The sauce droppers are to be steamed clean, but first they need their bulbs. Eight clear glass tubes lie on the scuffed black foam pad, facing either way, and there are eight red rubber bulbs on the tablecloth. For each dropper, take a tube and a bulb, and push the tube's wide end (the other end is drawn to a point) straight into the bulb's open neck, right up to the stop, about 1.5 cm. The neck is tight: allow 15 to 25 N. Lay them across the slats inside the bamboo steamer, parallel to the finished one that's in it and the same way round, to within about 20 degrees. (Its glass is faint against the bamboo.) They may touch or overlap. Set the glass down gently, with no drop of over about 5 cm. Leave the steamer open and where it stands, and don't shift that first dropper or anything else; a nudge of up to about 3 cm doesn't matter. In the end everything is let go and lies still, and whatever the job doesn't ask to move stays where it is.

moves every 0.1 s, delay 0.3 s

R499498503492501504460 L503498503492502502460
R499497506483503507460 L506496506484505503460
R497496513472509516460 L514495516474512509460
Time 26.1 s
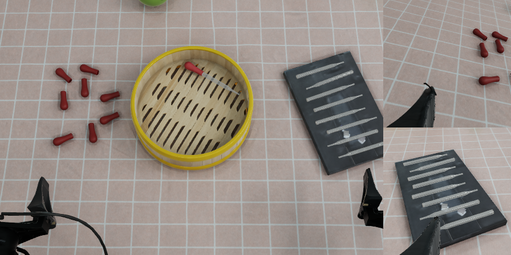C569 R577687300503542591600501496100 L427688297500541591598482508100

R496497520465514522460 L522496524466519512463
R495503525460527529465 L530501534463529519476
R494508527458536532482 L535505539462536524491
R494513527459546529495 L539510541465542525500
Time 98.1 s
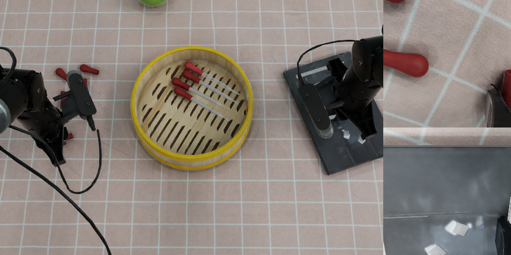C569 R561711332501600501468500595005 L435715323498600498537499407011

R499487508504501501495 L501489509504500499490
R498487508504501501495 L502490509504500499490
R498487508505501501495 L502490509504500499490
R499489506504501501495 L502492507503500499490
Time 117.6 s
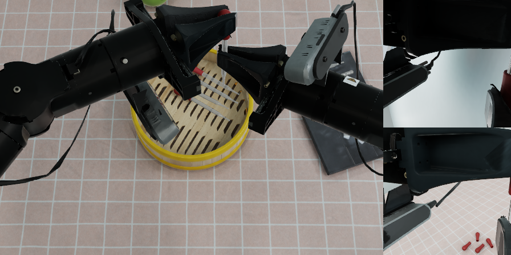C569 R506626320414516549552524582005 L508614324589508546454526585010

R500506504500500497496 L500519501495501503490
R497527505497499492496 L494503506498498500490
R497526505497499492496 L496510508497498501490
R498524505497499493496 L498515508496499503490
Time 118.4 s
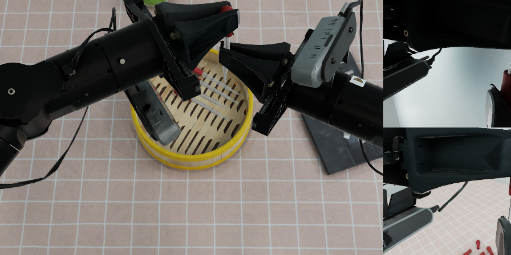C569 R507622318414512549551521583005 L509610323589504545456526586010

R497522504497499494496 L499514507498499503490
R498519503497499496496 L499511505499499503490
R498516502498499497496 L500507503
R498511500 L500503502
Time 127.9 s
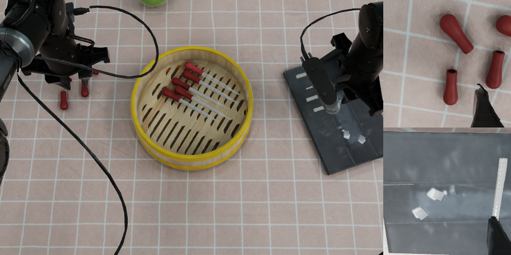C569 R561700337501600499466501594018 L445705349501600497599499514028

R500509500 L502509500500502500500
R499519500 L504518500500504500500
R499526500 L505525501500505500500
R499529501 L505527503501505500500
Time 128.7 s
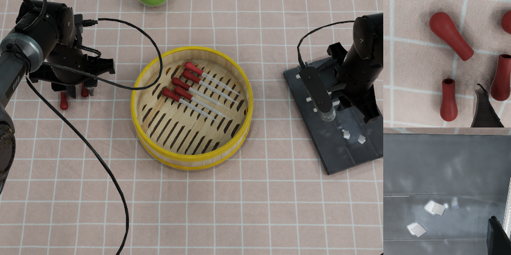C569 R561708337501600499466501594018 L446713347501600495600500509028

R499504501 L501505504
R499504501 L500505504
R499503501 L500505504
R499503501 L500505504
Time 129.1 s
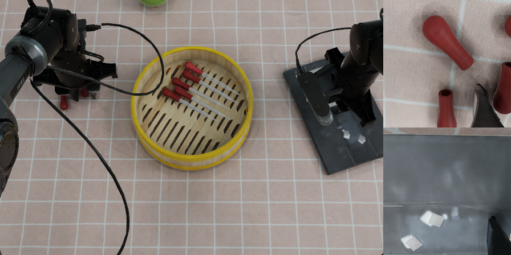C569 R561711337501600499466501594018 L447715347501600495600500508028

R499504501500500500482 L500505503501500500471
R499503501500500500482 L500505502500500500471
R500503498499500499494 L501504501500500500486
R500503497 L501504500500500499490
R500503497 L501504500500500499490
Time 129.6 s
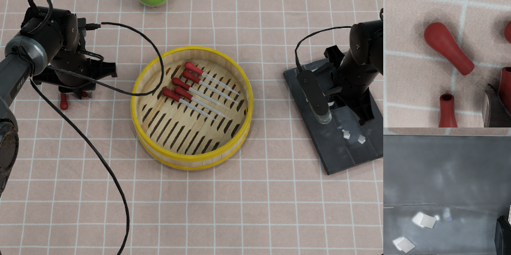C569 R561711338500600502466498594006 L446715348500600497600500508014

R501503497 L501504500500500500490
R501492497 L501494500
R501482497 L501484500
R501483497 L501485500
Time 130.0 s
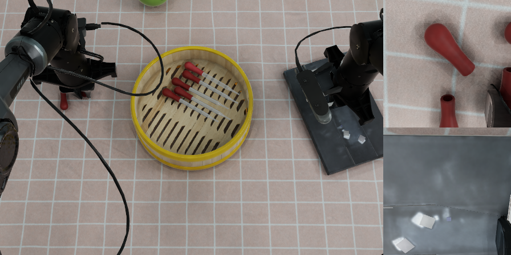C569 R561711338500600502467498594005 L446715348500600497600500507011

R500484500 L501486501
R499485505 L501487502
R499485507504500500496 L501488502
R499485508504500500496 L501489502
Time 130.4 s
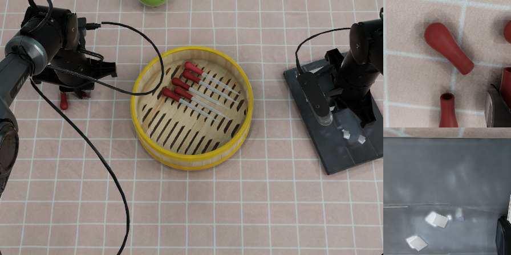C569 R561711336501600497467503594005 L446715348500600496600500507011

R499485508504500501496 L501493501
R499487506504500501496 L501496501
R499491503
R500496502
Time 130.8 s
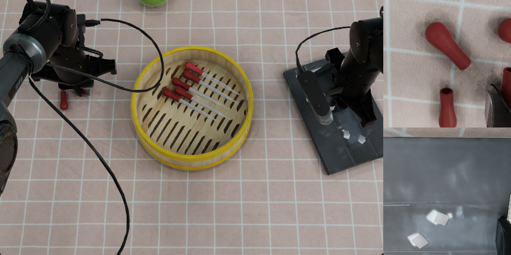C569 R561710336501600497467503594005 L446712348500600497600500507011

hold
hold
hold
hold
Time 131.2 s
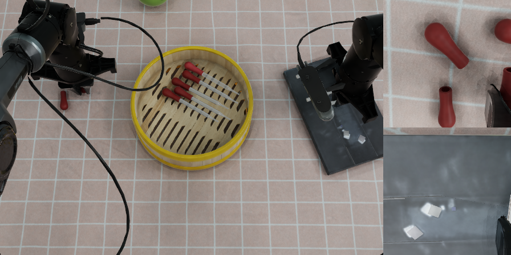C569 R561707338501600500467500594005 L446712349500600497600500507011

R499492500502499500496 L501489500503500499490
R498483500505499501496 L502477499505500498490
R494470498509503505496 L508459496510493493490
R490462496512506509496 L514449491512485487490
R483458491513513516496 L522443488512472478490
R478457490514519523496 L528441487512463470490
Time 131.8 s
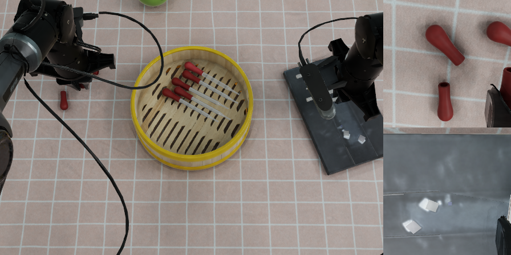C569 R561703338500600505467496594005 L447706349502600502600498508011

R475459489513524528496 L530443489508456463490
R473460491512526531496 L529445490505453459490
R471462492510527533496 L528448491499453456490
R470463492509527535496 L528449492496454454490
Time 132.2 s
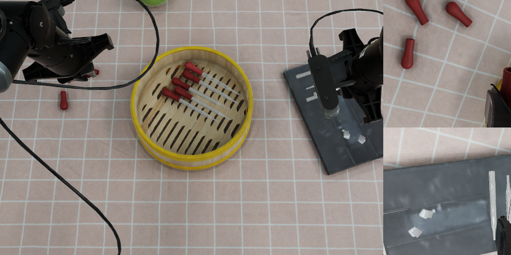C569 R555688335484597520482477596005 L455686345522596520590473535011

R469464492506526537496 L528450492491456452490
R469464492504526538496 L528450493488458450490
R469463492502524538496 L528450492484462449490
R468463492500522538496 L528450492481465448490
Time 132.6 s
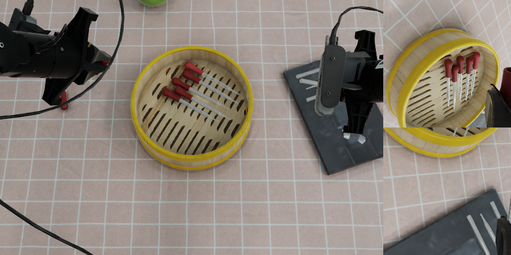C569 R545674331459583538519467592005 L465667342549578539539440570011

R466463491497518538496 L530449491478471447490
R465463489495516539496 L531448490476475446490
R464462489493512537496 L534446489473481447490
R463461488492508535496 L535444489472485447490
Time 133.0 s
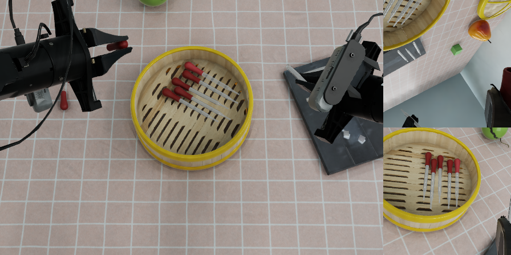C569 R534661327439560552552480583005 L475649338566552553473450582011

R462460489492503529496 L538440487474493452490
R462460489494499524496 L541435486478498457490
R465461492498495516496 L542438485489505471490
R468462495503494510496 L542447486498509483490
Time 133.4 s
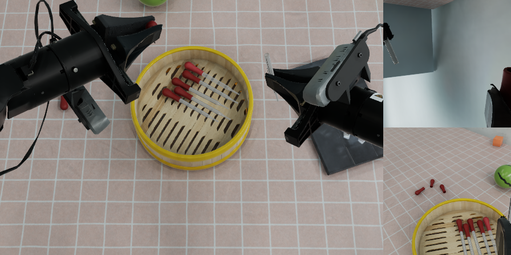C569 R521647323425536556562509578005 L488631334578525557441501580011

R477471501504496506496 L532476490500508493490
R485479506503498503496 L524501493498505499490
R493490508 L513511499496502501490
R497498508 L506510504497500501490
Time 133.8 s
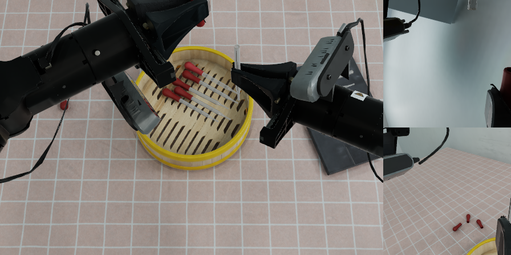C569 R510633318416521549553520582005 L502611327587503550451526583011

R498504506 L502509507
R499505506 L502508507
R499504506 L502508507
R499504506 L501508507
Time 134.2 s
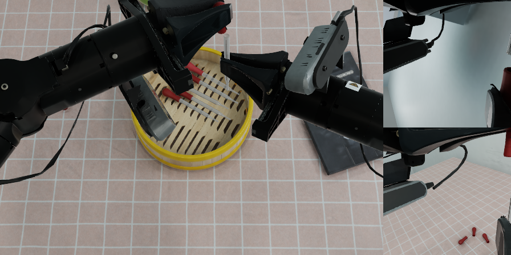C569 R507628318414518548551519584005 L507610324589503546455528585011

R500504505 L501506506
R500502503 L500504504
L500502503
hold
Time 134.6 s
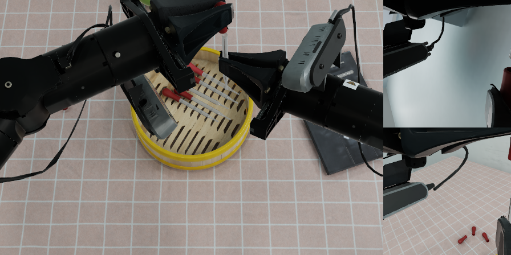C569 R507629319415519549552520583005 L507611325589504546455529585011

hold
hold
hold
L500502498
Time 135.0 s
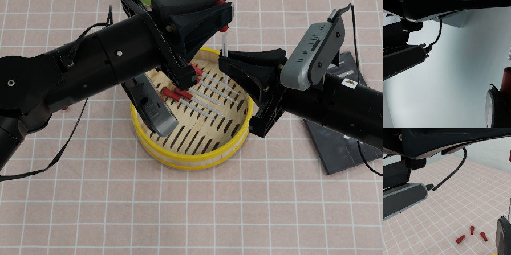C569 R507629320415519549552520583005 L507612326588505547454528584010

L501503497
L501505496
L501504495
L500503495
L500501495
L500500495
L500499495
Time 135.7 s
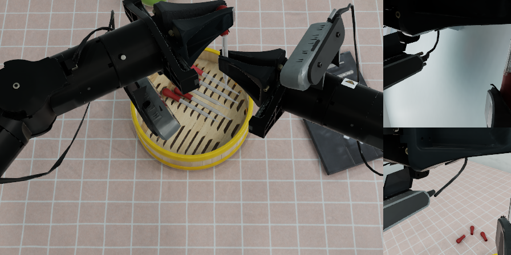C569 R507629320415519549552520583005 L508615326588506547453529584010

L500500495
L500500495
L500499495
L501500495
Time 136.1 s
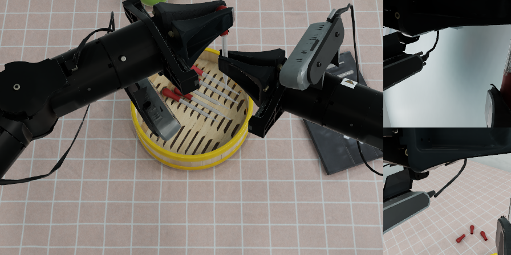C569 R507629320415519549553520583005 L507615326588505548453529584011

L501499496
L500499497
L501499498
L501500498
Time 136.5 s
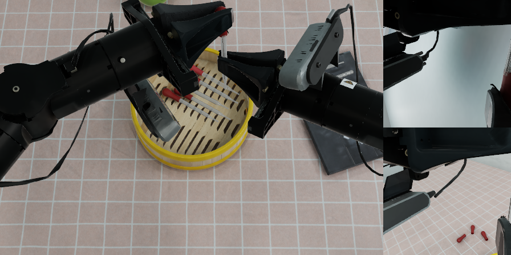C569 R507629320415519549552520583005 L507615326588505548453528583011

L501500498
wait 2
L501499498
L501499498
L501499498
hold
R501497500500500501496 L501503499
R501494500501501502495 L502506498500501501490
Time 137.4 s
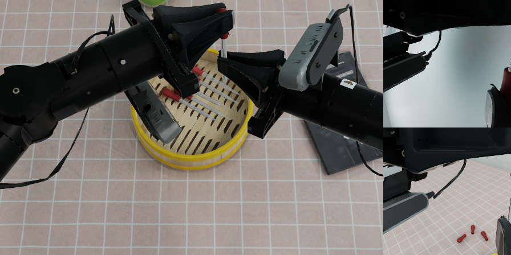C569 R507629320415519549552520583005 L507615325588505548453529584011

R502489501501501503495 L504511498499501502490
R503485501502502504496 L505516498498502503490
R505476501503502506496 L508525497497503505490
R506466501504503508496 L510533497496505507490
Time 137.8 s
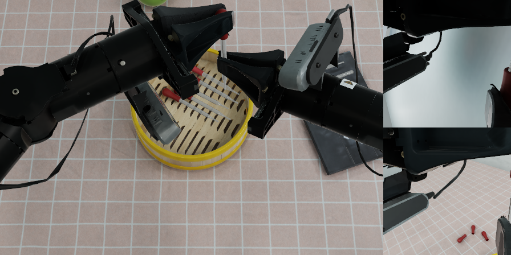C569 R506629320415519549552520583005 L507615325588504548453528584011

R508456501506504510496 L513544495494506509490
R510446501507505512496 L516554493493507511490
R511438500509505514496 L517559491492508512490
R512431500510506515496 L518566490491509514490
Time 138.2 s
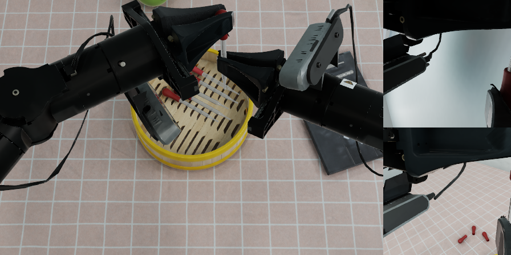C569 R506629319415519549552520583005 L507615325588504548453528584011

R513429499510506516496 L518567488490510514490
R515427499510507516496 L518570487490510515490
R515429499511507516496 L518570487490510515490
R515430499511507515496 L518569487490510515490
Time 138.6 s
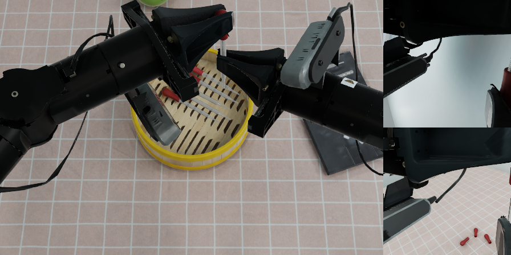C569 R506628319414518548551521583005 L507614325588503548453527584011

R515432500511506514496 L517569488490510515490
R515432500511506514496 L517569488490510514490
R515433500511506514496 L517569488490510514490
R514434499511506514496 L517569489490510514490
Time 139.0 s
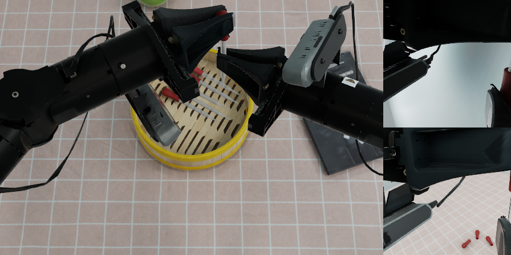C569 R506627319414517549551523583005 L508614324588504548453527584011

R510457501508504508496 L512550492492507510490
R505483504504503502496 L507535496494504507490
R501508505500501496496 L501522501495501504490
R498530507496500492496 L496507504497498500490
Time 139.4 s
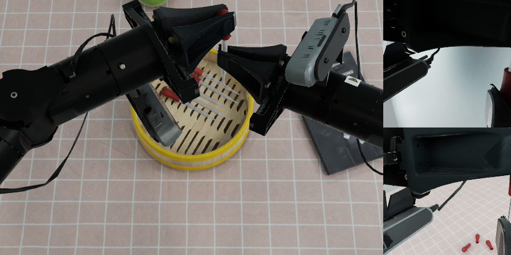C569 R506624319414514549551522583005 L508612324588501547454526585011

R499528507497500492496 L498511506496498501490
R499526507497500493496 L499518508495498503490
R499526507497500493496 L499518508495498503490
R499526507497501493496 L500518507496499503490
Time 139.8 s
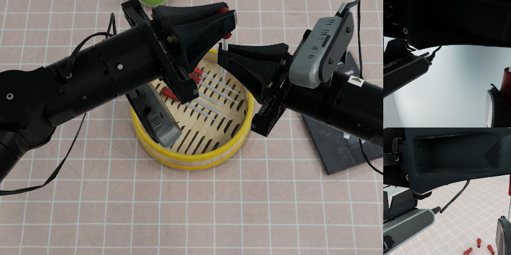C569 R506622318414513548550521584005 L508610323589500546455526585011

R499526507497501493496 L500518507497499503490
R499526507497500493496 L500518507497499504490
R499525506497500493496 L500518507497499504490
R499523506497500494496 L500516507497499503490
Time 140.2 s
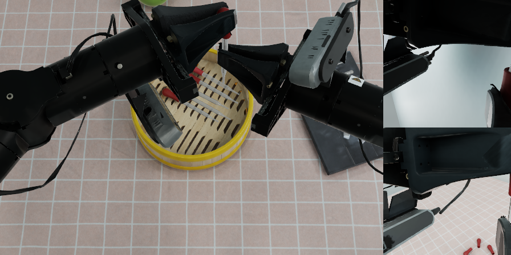C569 R506622318414513548550521584005 L508610323588500547455528585010

R499519504497500496496 L500512505498499502490
R499513502497500498496 L501506502
R499508500
R499505500
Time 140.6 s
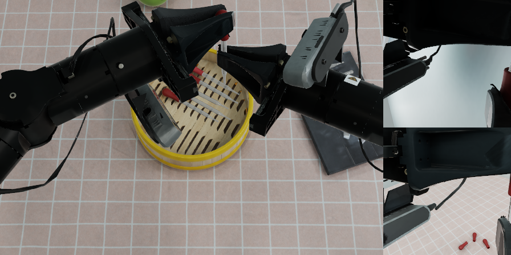C569 R506626319414517549551519584005 L507614324588503548454530584011

R499504500 L500498500
R499503499 L500497499
R499502499 L500497499
R499502499 L500497499
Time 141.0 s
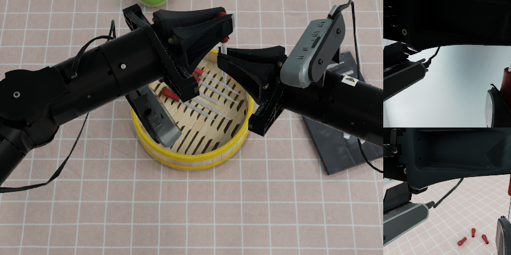C569 R506627320415518549552520583005 L507616325588504548453530583011

R499502499 L500497499
L500497499
R499502499 L500497499
L500497499
L500497499
L500498499
L500497499
L500498499
L500498499500500500519
L500498499501500500519
R499501499 L500498499500500500514
R497501495 L498497501
R497501495 L498496502
